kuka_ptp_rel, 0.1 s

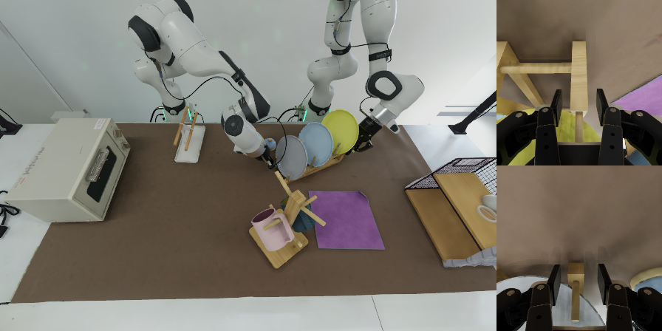R joints 23 25 21 -113 34 143 83, 415 97 24, -20 46 -87, -91 -41 0, 43. L joints 10 -21 3 -159 -48 131 -62, 390 417 83, 23 -53 -82, 91 40 0, 41. Camera 986 -42 792, -59 4 -81, 3 100 3

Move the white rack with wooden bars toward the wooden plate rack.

R: PTP_REL {A1 -0.17, A2 -0.34, A3 -0.03, A4 -0.11, A5 0.02, A6 -0.29, A7 -0.06}
R: GRIP(41.7)
L: PTP_REL {A1 0.16, A2 -0.16, A3 0.09, A4 0.05, A5 0.25, A6 -0.23, A7 -0.09}
L: GRIP(41.7)
